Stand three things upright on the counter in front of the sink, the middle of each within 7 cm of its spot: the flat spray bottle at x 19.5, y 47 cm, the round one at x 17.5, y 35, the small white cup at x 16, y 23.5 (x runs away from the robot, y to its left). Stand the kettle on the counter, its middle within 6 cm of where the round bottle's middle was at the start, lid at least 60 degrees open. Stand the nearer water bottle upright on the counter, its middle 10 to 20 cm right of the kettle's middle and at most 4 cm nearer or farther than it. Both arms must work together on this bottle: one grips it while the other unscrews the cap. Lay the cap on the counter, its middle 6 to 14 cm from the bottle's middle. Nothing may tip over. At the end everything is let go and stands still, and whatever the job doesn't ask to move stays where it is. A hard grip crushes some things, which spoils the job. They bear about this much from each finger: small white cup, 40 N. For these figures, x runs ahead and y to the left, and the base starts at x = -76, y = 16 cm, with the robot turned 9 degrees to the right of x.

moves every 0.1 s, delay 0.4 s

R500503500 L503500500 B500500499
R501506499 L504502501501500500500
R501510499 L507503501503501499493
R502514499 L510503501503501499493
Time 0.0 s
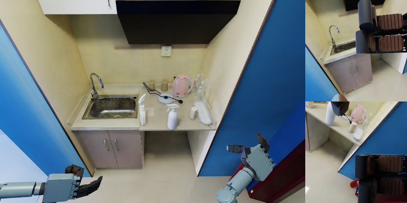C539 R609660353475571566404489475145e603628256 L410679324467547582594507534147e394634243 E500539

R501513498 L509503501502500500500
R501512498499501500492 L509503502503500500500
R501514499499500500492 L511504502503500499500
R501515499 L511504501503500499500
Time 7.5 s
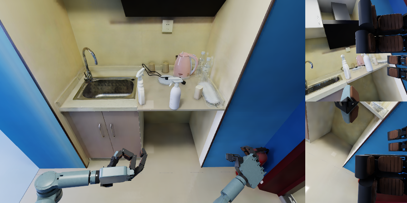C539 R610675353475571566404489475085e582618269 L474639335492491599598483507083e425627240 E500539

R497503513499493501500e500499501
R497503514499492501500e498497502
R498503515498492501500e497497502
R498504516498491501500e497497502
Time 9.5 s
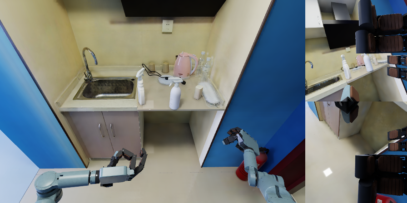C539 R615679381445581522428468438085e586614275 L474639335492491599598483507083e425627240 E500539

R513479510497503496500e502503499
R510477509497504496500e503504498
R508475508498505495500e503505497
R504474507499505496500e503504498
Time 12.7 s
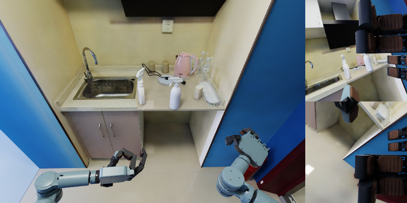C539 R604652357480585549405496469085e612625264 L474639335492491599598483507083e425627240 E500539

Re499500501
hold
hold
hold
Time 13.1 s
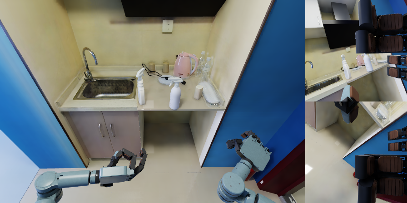C539 R605653355482585549405498468085e613625263 L474639335492491599598483507083e425627240 E500539

hold
R496503497499500500500e497502498
R483508488496496500500e495506488
R469514477492492499500e493511475
R460516466489489499500e490513464
R456511457489488499500e489513454
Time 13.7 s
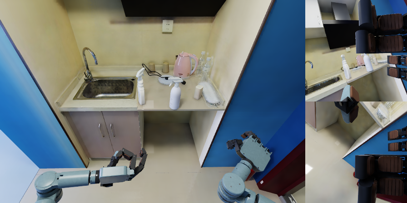C539 R604654354481585549405497468085e613626261 L474639335492491599598483507083e425627240 E500539

R459504450489488498500e487511445
R468495448489490496500e486507440
R481485449491493494500e485501438
R495476451493496492500e485495436
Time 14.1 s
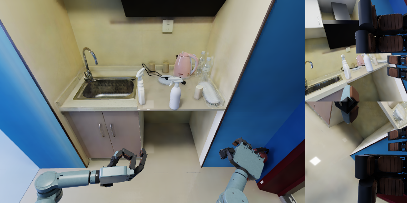C539 R589659340478592533411495455085e609629248 L474639335492491599598483507083e425627240 E500539

R510471455493499490500e486489438
R521469461494501489500e487485445
R528470465495503488500e489483453
R529474470495504489500e491483462
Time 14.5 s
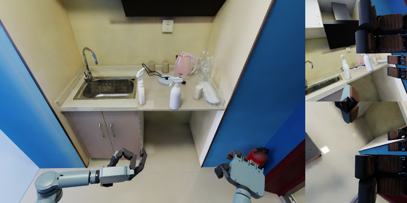C539 R580652319486597517416497446085e603630223 L474639335492491599598483507083e425627240 E500539

R525479478496504491500e492486472
R515488487498503495500e495492485
R506496495e498497494
hold
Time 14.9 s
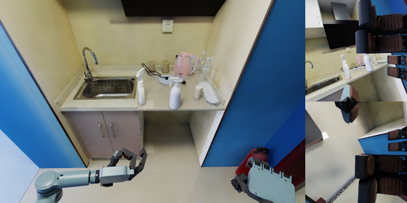C539 R591638304505599509415509448085e599625203 L474639335492491599598483507083e425627240 E500539

hold
hold
hold
B504499501
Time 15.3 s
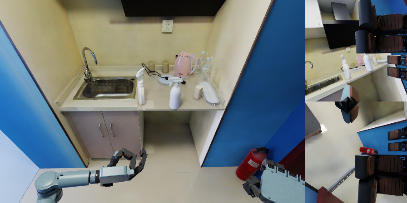C539 R595635301510599507414512451085e597622198 L474639335492491599598483507083e425627240 E500539

B509498502
B514496502
B517495503
B518494503
B518494503
B518494504
B518494504
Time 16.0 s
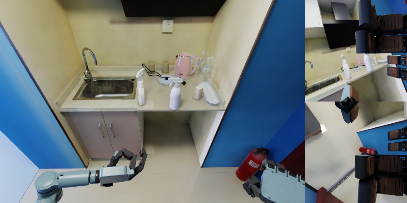C538 R594635306510599507415512449085e598621203 L472639338489491599598483509083e426627242 E500539

B518494504
B518494504
B518494503
B518494503
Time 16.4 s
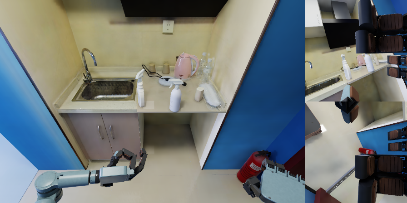C538 R595634301510599507414512450085e597621198 L473638335491491599598483507083e425627240 E500539

B518494503
B518494504
B518494504
B518494504
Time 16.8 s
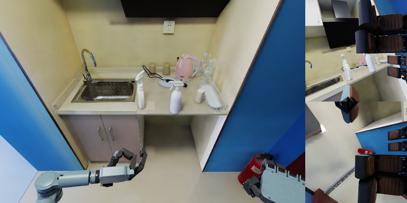C539 R593634303510599507414512450085e596621200 L472638337491491599598483508083e424627241 E500539

B518494504
B518494503
B518494503
B518494504
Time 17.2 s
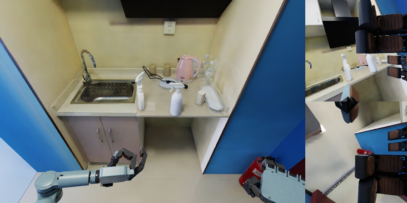C539 R594636303510599507414512450085e596623200 L472640337491491599598483507083e424628242 E500539

B518494503
B518495504
B518495504
B518494504
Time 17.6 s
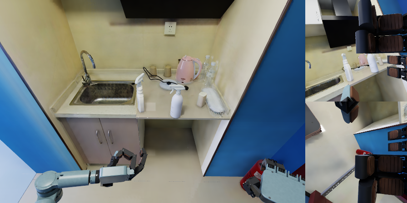C537 R596631305510599507414512450085e598618202 L474635339491491599598483507083e426623244 E500539

B518494504
B518494503
B518494503
B518494503
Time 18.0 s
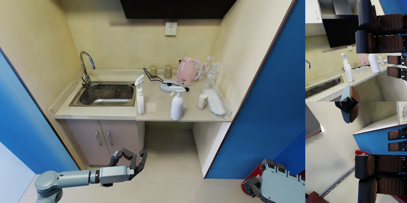C539 R594636303510599507414512450085e597622200 L472639336491491599598483508083e425628241 E500539

B518494504
B518494504
B518494504
B518494503
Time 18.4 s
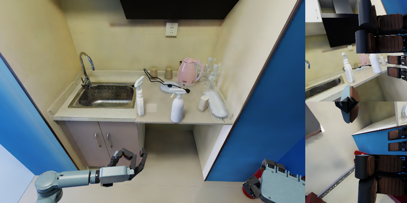C538 R595633304510599507414512451085e596620201 L473637339492491599598483507083e424625244 E500539

B518494503
B518494503
B518494504
B518494504
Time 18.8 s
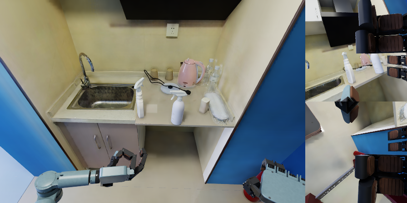C539 R592637303510599507414512451085e593623199 L471640338492491599598483506083e421629243 E500539

B518494504
B518494504
B518494503
B518494503
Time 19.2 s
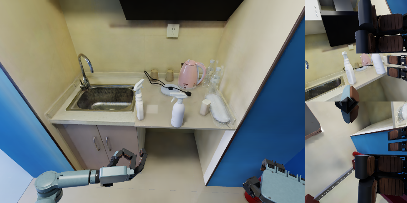C539 R594635305510599507414512450085e597622201 L473639338491491599598483508083e425627243 E500539

B518494503
B518494504
B518494504
B518495504
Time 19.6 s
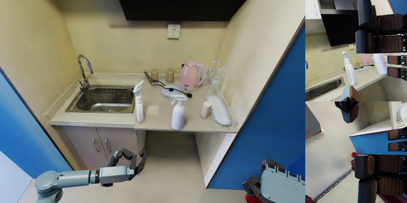C539 R595634303510599507414512450085e598620199 L474637335490491599598483508083e426626240 E500539

B518495504
B518494504
B518494503
B518494503
